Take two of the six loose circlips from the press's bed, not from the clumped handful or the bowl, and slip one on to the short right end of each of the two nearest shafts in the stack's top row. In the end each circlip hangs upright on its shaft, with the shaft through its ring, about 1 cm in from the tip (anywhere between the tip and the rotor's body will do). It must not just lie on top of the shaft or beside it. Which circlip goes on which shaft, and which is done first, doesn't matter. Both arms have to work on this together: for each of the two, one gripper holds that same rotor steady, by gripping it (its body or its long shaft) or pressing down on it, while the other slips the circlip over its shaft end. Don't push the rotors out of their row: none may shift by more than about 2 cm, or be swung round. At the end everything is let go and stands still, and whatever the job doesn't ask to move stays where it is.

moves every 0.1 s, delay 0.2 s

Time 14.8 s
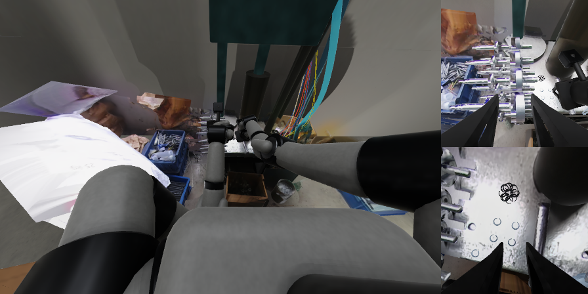C546 R536647404489590542597500525029e543567308 L499600382498550587600500502041e492607268

R498512500505499501500 L502503502e512502499
R498509499511499503500 L501501501e513496495
R497514491509500505500e497555466 L503501500
R499525483506501505500e501539471 L502501500
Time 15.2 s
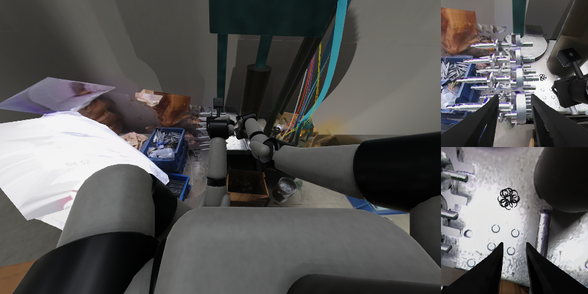C546 R531638407489587549597498526029e537569304 L494592381498550587600501501041e489602269

R503518490509501504500
R504508497511501502500
R503506496504500501500 Le507496498
R502503498 Le506496498
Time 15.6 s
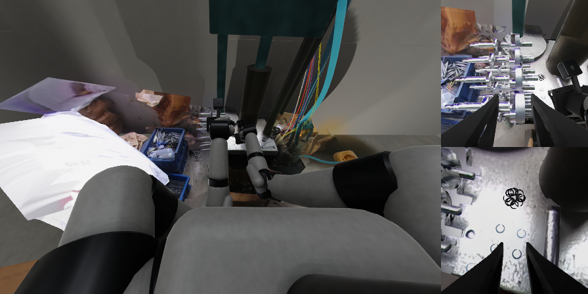C546 R530644403484578560597500526029e535587292 L494593381499550587600500501041e491602268

R502499500
R500498500
hold
hold
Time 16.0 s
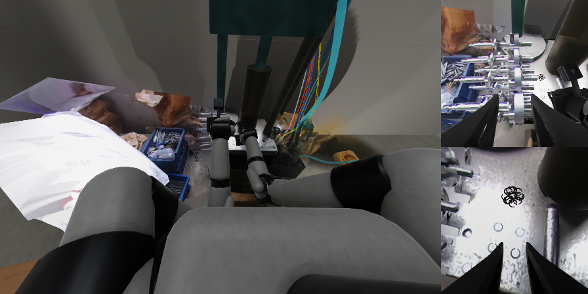C546 R530645403484577562597500526029e536589290 L495593381499550587600500501041e492602268

hold
hold
hold
hold
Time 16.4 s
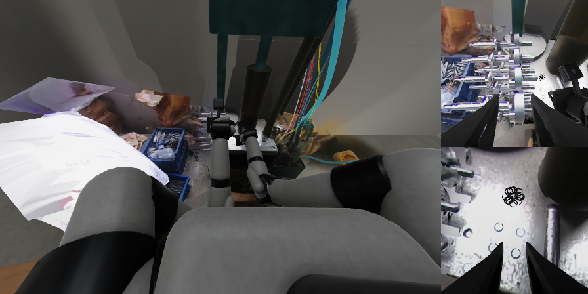C546 R530645403483577562597500526029e536589290 L495593381499550587600500501041e492602268

hold
R500501499
R501504498
R500504497
R501506496
R500506497
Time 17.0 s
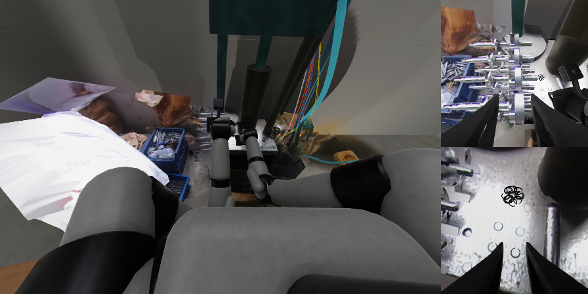C546 R530646402483577562597500526029e536590290 L495593381499550587600500501041e493602268

R501504498
R501504497
R501505497
R500505498
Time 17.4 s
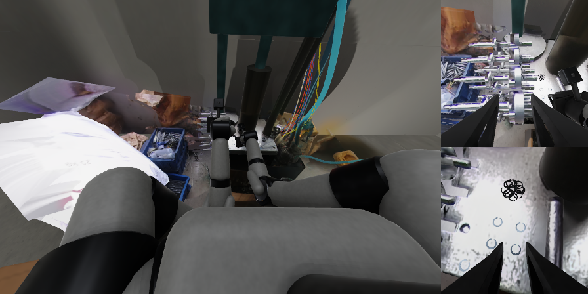C546 R531648401483577561597500526029e536590289 L495593381499550587600500501041e493602268

R499504500
R500504500
R500504499
R501502500
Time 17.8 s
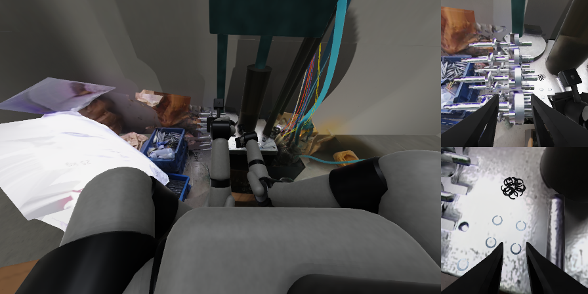C546 R531649401483577562596501526029e536591288 L495593381499550587600500501041e493602268

hold
R501502499
hold
hold
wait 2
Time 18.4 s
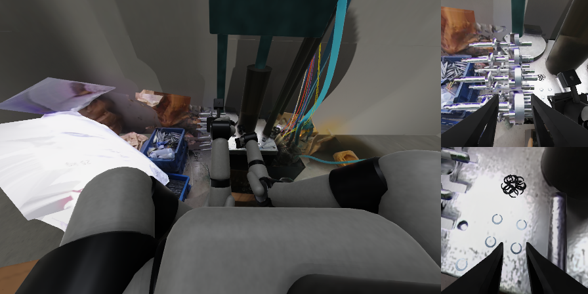C546 R531650401483577562597500526029e536591288 L495593381499550587600500501041e493602268

R500502500
R499502501
R499502500
R499502499
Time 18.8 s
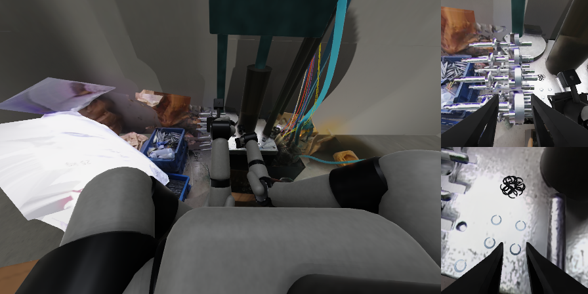C546 R531650401483577562597500526029e536591289 L495593381499550587600500501041e493602268

R499502499
R499502498
R499502498
R499502498
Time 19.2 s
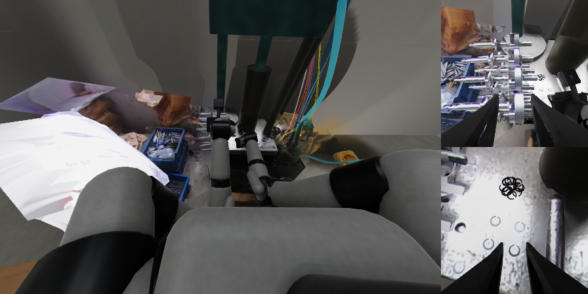C546 R535652405483576562596500526029e540593293 L499596385499550587600500501041e497604271

R499502498
R500502498
R500502498500500500495
R499502498500500500495
R500502499500500500494
R501501499500500500494
R501501499500500500494
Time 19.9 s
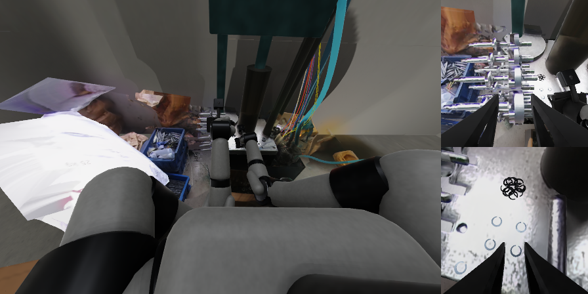C546 R534652405483576562596500526024e540593293 L499596385499550587600500501041e497604271

R501501498499500500494
R502501499499501500494
R502501499500501500494
R502501499500500500495
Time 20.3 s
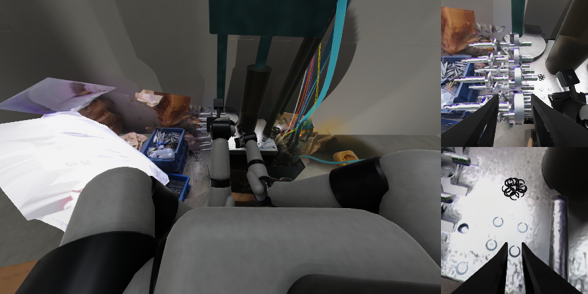C546 R534652405483576563596500527017e540593293 L499596385499550587600500501041e497604271

R502501499500500499495
R502501499500500499507
R501501499
R501501499
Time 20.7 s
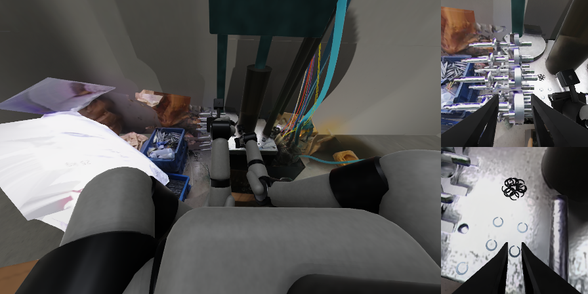C546 R534652405483576563597500526017e540593293 L499596385499550587600500501041e497604271

R502501499
R502501499
R502501499
R501501499
R502501499
R502500499
R501499499
R501497500
R501495501
R501491502
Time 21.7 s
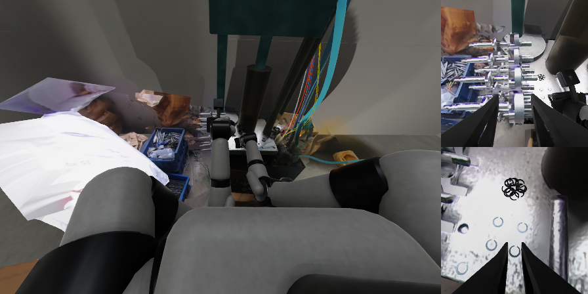C546 R534652405483576563597500526017e540593293 L499596385499550587600500501041e497604271

R501487503
R501480503499501508500 Le506498499
R501473504499501516500 Le506498499
R502471504499502519500
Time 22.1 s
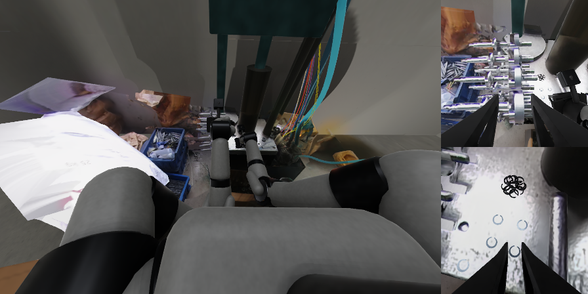C546 R534651404482577561597503525017e540593293 L499596385499550587600500501041e497604271

R502472502499501519500
R500470502499501519500
R500470501499502519500
R499471500499502519500
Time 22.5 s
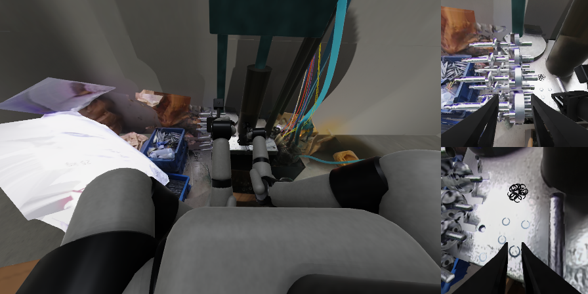C546 R534645403464573558593529522017e541593293 L499596385499550587600500501041e498604271

R498471498500501520500
R497471497500501520500
R497472497500501519500
R497475495499502519500
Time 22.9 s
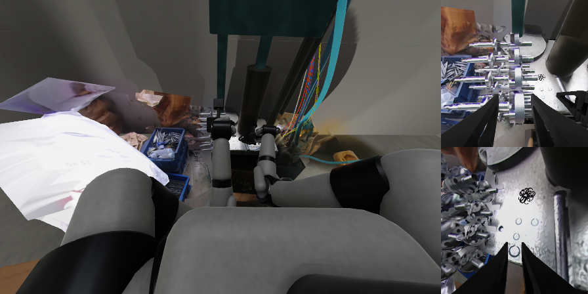C546 R535637401447563557583553518017e542593293 L499596385499550587600500501041e498604271

R495473495499502520500
R493473494500501520500
R492474493500501520500
R492475493499502520500
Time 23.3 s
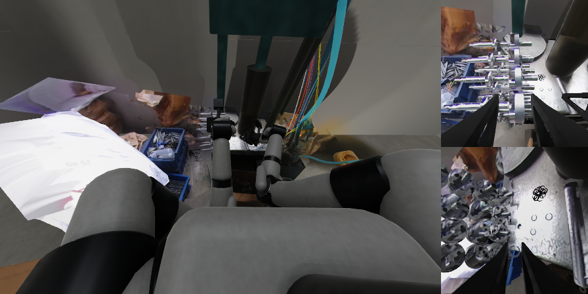C546 R534631397434549557566574513017e542593293 L499596385499550587600500501041e498604271

R492478492499502520500
R489477492499501520500
R489477492499501521500
R488477493500502521500
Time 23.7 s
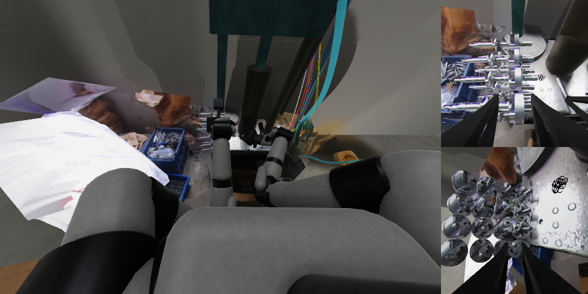C546 R532625393424532557544590508017e541594292 L499596385499550587600500501041e498604271

R488478493500502520500
R485479494499502520500
R485479495499502520500
R484478496500502521500e495502496 L501503501
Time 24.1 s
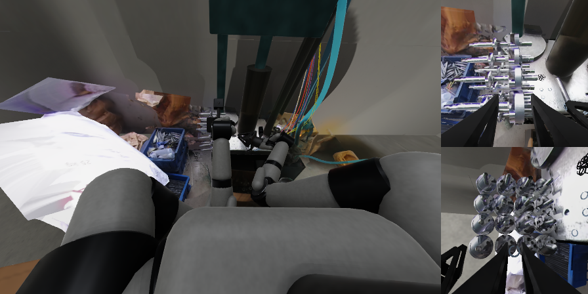C546 R528620389420512559518598503017e538594291 L499596385499550587600500501041e499604271

R490483499501501513500e500503496 L501503501e500500500
R491492497498500510500 L500506500499499500500
R494492499499500508500 L499504500
R497496500500500503500e500499500 L499503500e497501500
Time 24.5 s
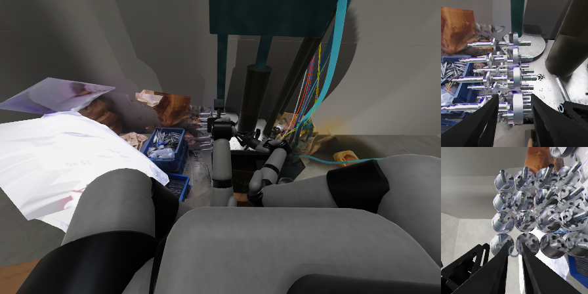C546 R523614387421494561494600502017e535594290 L499596385499550587600500501041e499604271

R499495501e500498501 Le494501501
R495490501501500506500 L498503500
R495491501500500506500e497497502 L497503500e495501500
R492490502500500508500 L498504500
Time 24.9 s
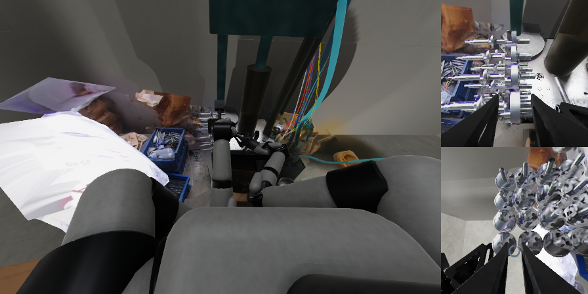C546 R522614386421491561489599500017e535595289 L500598385499550586600499501041e498604270

R494489502501500506500e496497502 L497503500e496501500
R492489501501500507500 L497503501
R494489502501501506500 L497503501
R495492501500500504500e496497501 L497501501e495501501
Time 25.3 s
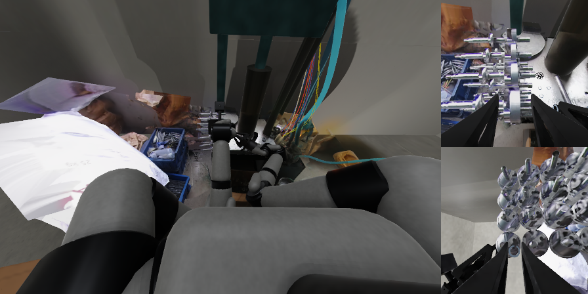C546 R520613386423485562480598499017e534595289 L500599385499550586600499501041e497605270

R497493501e499499501 Le492501502
R496491502 L497503500
R496492502e498498501 L497502500e496500500
R496491501 L498504501
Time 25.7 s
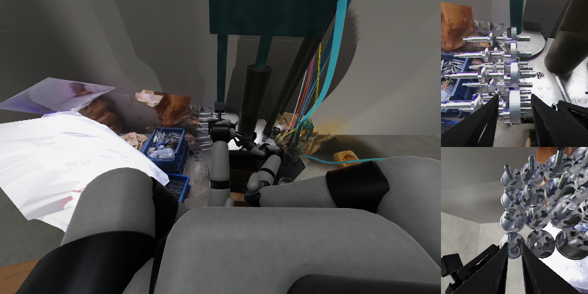C546 R519612386424482562476597499017e533594289 L500600385499550586600499501041e496605270

R496491502e497498500 L497503501e496500501
R495489502 L497505500
R495488502 L497503500500498501495
R495487502 L497501500500499501495
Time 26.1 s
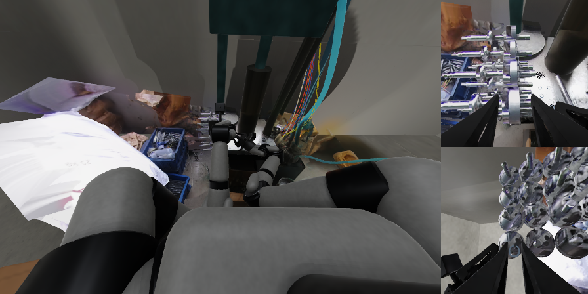C546 R517613386424483562476597498017e532594289 L501601386499550586600499501041e495605270

R496489502 L498500500500499500494
R498490502 L499499500500499500494
R499491502 L498499500500500500494
R500491502 L498500500499500500494
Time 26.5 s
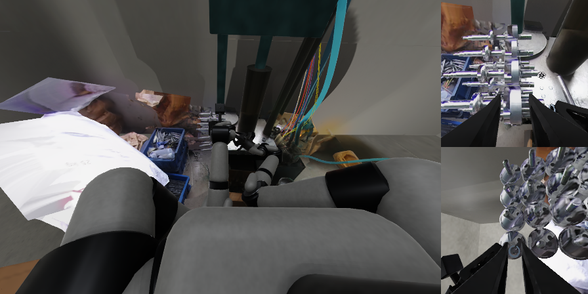C546 R516611386424483562476597498017e531594288 L500601386498550587600500502034e495606270

R500491502 L499499500499500500494
R499492502 L500500500500500500494
R499495501 L501500500500500500494
R500496501 L501499500500500500494
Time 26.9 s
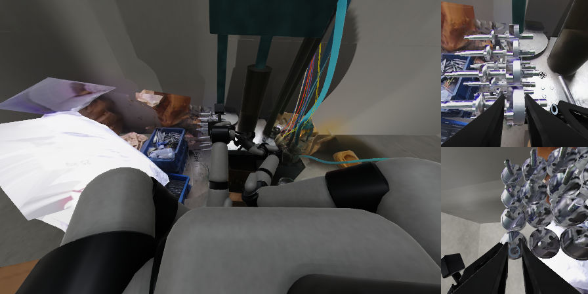C546 R516611386424482562476597498017e531594288 L500602386498550587600500503026e495606270

R500497501 L500500500500500500495
R500498501 L500500500500500500507
hold
hold
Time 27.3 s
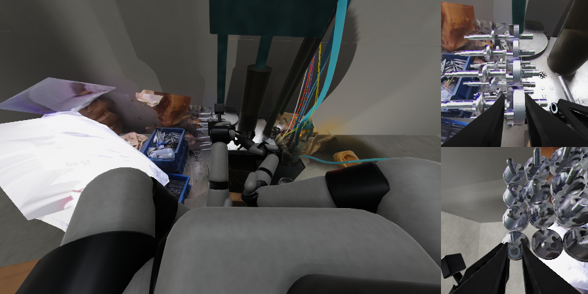C546 R516610386424482562476597499017e530594289 L500602386498550586600500503026e495606270

R498498501
R496497503
R494497504
R494498503
R497500502
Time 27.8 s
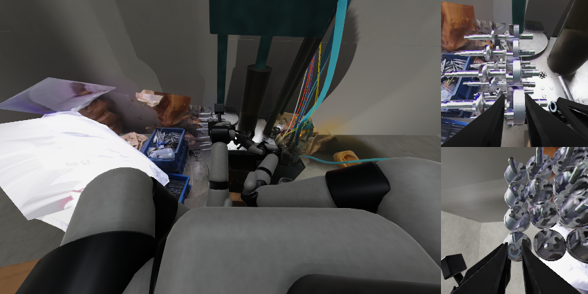C546 R515609387424481562475597499017e530593289 L500602386498550586600500503026e495606270

R498502501e503503497
R499503501e503504497
R499505499
R501507499
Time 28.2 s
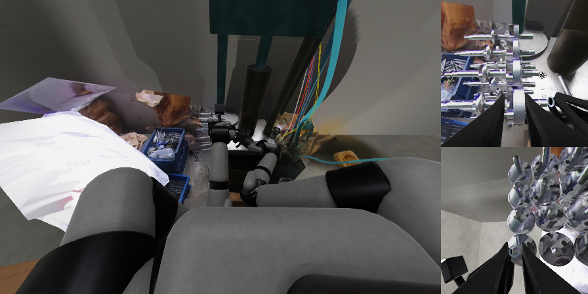C546 R513606388424480561475597501017e530593289 L500602386498550586600500503026e495606270

R501506499
R501504499
R501503499
hold
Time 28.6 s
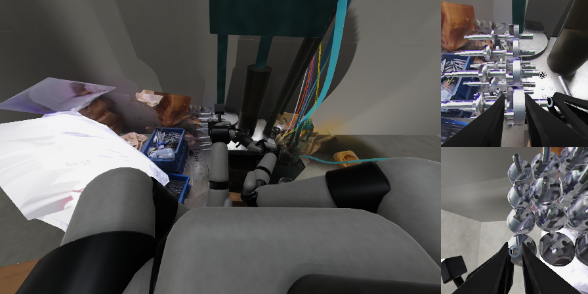C546 R513607388423481561476597500017e530593289 L500602386498550586600500503026e495606270

hold
hold
hold
R498499500
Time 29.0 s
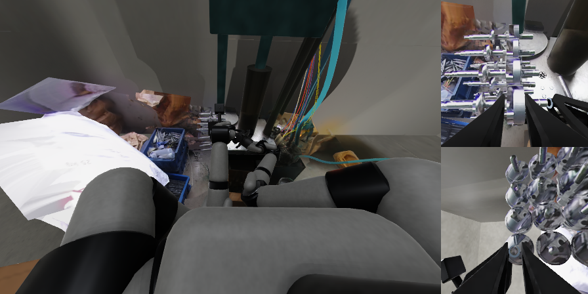C546 R514608388423481562476597500017e530593289 L500602386498550586600500503026e495606270

R496499500
R496499500
R496498500
R497496501e503504496
R498495501e504505496
R499497499
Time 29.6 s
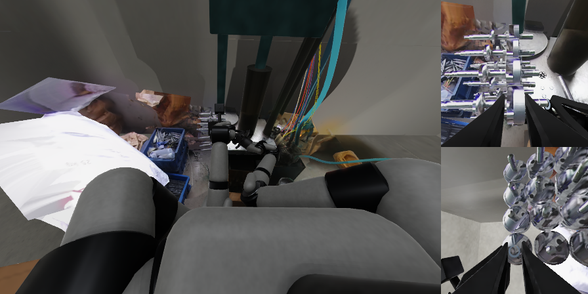C546 R513608388424481562476597500017e530594288 L500602386498550586600500503026e495606270

R499497499
R499495500
R498493500
R497493500e504505495
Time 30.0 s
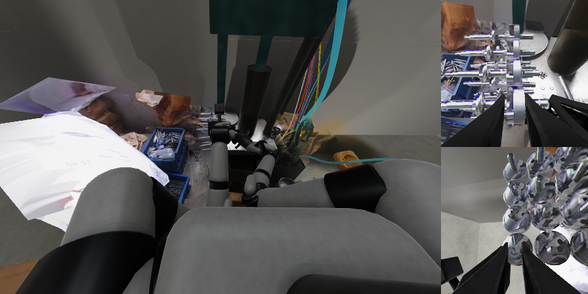C546 R512608387423482562476597499017e531595287 L500602386498550587600500503026e495606270

R495494500e506507493
R495499500
R494499500
R494499500
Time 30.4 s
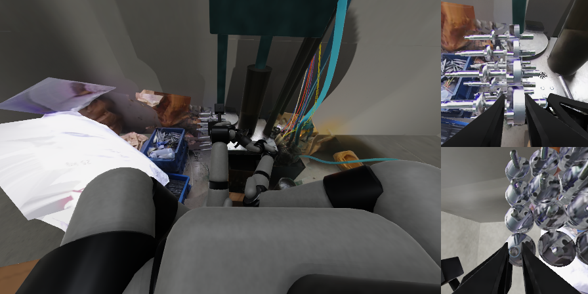C546 R511607388424482562476597499017e532597286 L500602386498550587600500503026e495606270

R496499500e505505495
R498498500e505505496
hold
hold
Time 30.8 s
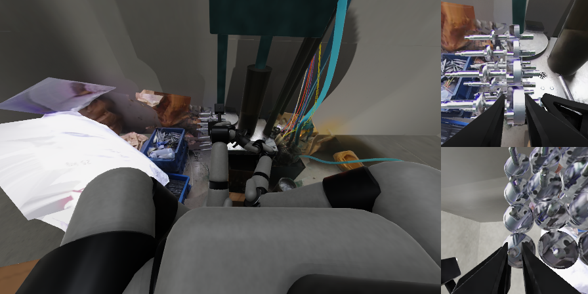C546 R509607388423481562476597500017e532598285 L500602386498550587600500503026e495606270

hold
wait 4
R500499500500500500514
R501499500500500500513
R500499500500500500509
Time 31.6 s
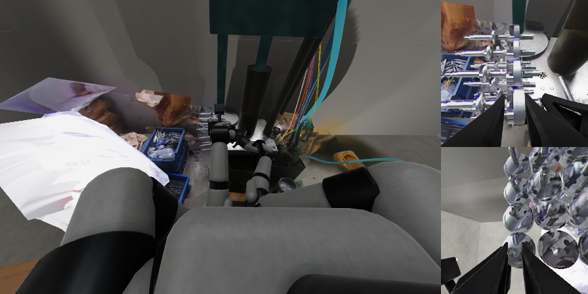C546 R509607387423481562476597500019e533598284 L500602386498550587600500503026e495606270

hold
hold
hold
R509500501501499492500 L500499500500500500516
R518501502502497484500 L500499500500500500516
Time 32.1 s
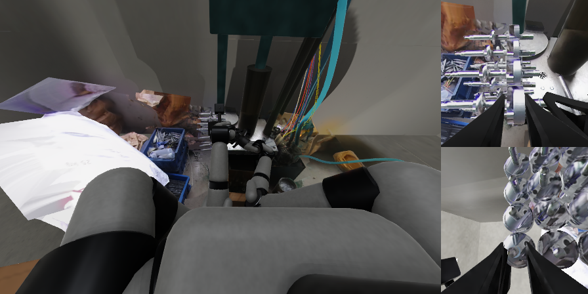C546 R509607387423481562476597500029e533598285 L500602386498550587600500503026e495606270

R525501505503497479500 L500499500500500500511
R525502508503497479500e534501507
R522505508502496479500e537500506 L499493500
R522507509501497479500 L499487500
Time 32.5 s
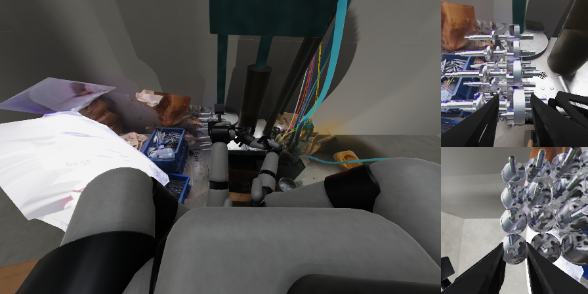C546 R516608388419496559496600501029e539598286 L500602386498550587600500503040e495605270

R520508511501497480500 L499481503
R517510513502497480500 L499478506e509492510
R517510514502496480500e536488511 L500481510e511490511
R517511514502497479500e534485511 L500484513
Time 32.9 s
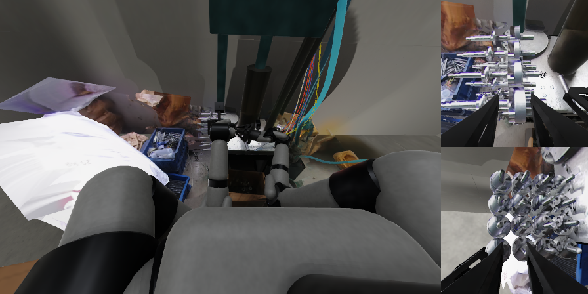C546 R523612392419518555524597503029e552597289 L499599386497551586600501503040e495605272

R517512515502497479500 L500491515
R516513516502497479500 L496494516
R513513515502497480500 L498495516
R512511516503497480500 L499495517
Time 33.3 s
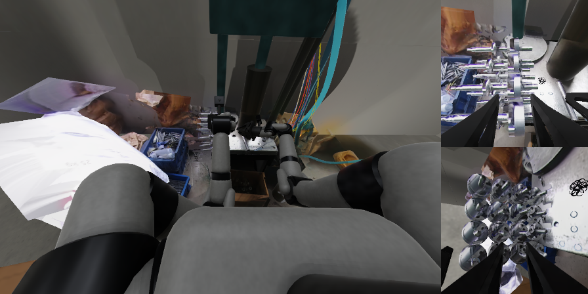C546 R529617397424539552550586507029e563591294 L499596390498551586600500502040e498602276

R509512516503496481500 L500496517
R509513515502496481500 L500499516
R508514515502497480500 L500497511
R507513515503497480500 L501495505
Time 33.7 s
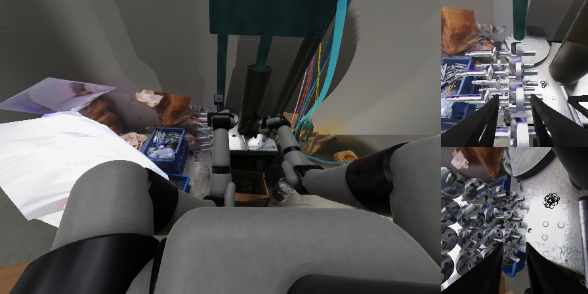C546 R532624403435558549571569513029e568583300 L498597396497552586600501503040e498600280

R504514514503496481500 L502494503
R501515514502496481500 L501494502
R497514513502496482500 L501495502
R493512513503495482500 L501495502
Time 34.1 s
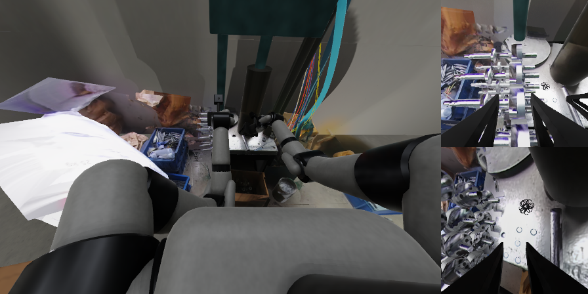C546 R537632408453573549588545517029e566574306 L498597397497552586600501503040e498599281

R492514511503495482500 L501495502
R488514509502495482500 L500497501
R482508504501495491500 L500498501
R480512502500496493500
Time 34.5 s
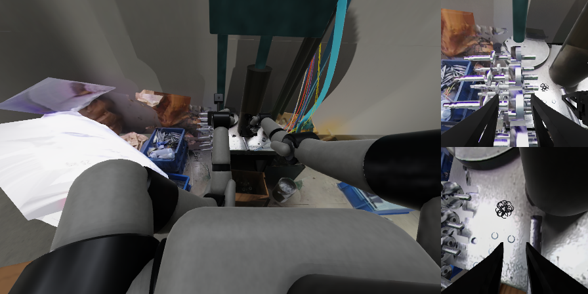C546 R540639413474583550596518521029e556564312 L499596398498551586600500502040e498599281

R492518501500497490500 L499503499
R496518503500498489500
R493514502500498493500
R495511501504499498500
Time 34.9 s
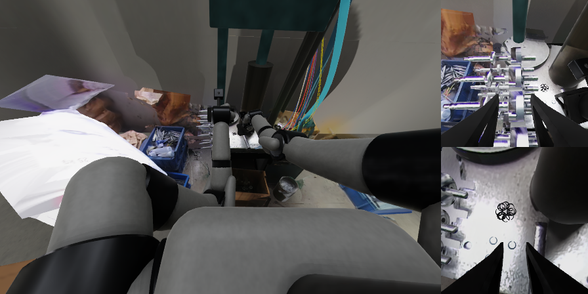C546 R537635414483585550596503526029e549561312 L499588398497551586600500503040e500595283

R497507502507500501500
R502506499507501502500 L500494499
R509513493505501501500 L501495499
R507516493505501501500 L501497500
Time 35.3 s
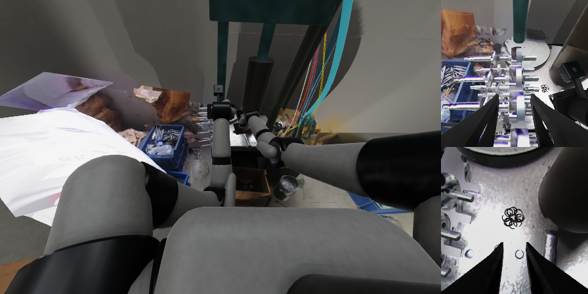C546 R534632415485581556596499527029e549566309 L500584398498550586600500503040e500592284

R501512495506500502500
R500506498504500502500
hold
hold
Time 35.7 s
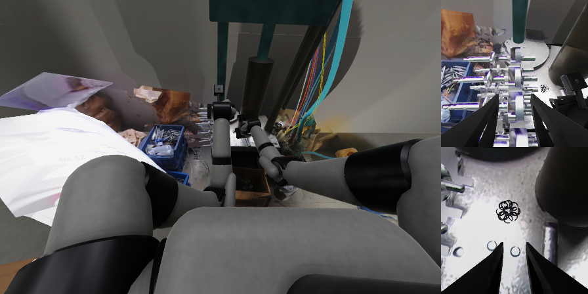C546 R536637413484577562597499526029e553577303 L500584397498550586600500502040e500593284

R499496502
R499496502
R499497501
R499497501
R500498501
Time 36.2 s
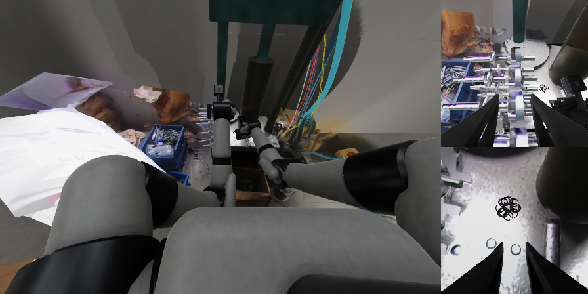C546 R536638412483577562597500526029e553579302 L500584397498550586600500502040e500593284

hold
hold
hold
hold
